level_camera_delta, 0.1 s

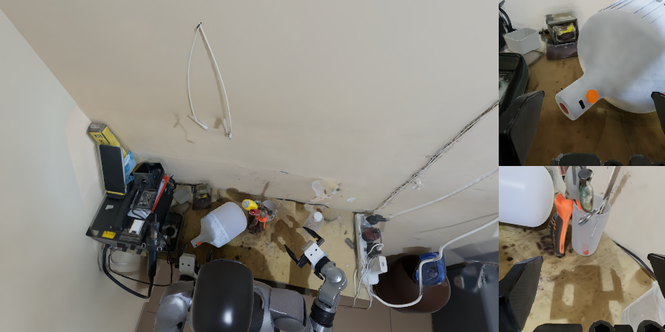R 161 888 226, -56 34 76, 74 -21 64, 81. L -175 953 208, 18 30 94, 98 0 -19, 81. Camera 1038, 0 87 49, 100 -1 0

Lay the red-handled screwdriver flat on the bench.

R462487507523488504500
